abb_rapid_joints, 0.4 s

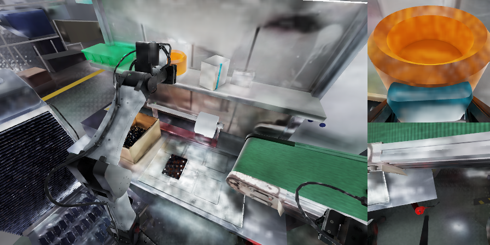R joints -12 78 98 -83 -6 -11, 281 -270 311, 46 1 -89, 1 -100 -1, 98. L joints 17 99 121 -38 -2 -1, 479 386 466, 91 31 -28, 33 -94 1, 63. Camera 26 11 731, 61 39 -69, 55 -84 1
T_ROB_R: MoveAbsJ [-11.8,77.8,97.7,-82.9,-6.1,-10.6], vmax, fine, tool0;
T_ROB_R: g_MoveTo 98.1;
T_ROB_L: MoveAbsJ [17.1,99.4,120.8,-37.6,-1.6,-1.0], vmax, fine, tool0;
T_ROB_L: g_MoveTo 62.8;

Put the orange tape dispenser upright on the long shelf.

T_ROB_R: g_MoveTo 98.2;
T_ROB_L: MoveAbsJ [17.0,107.8,129.2,-40.5,-0.6,-0.1], vmax, fine, tool0;
T_ROB_L: g_MoveTo 21.2;
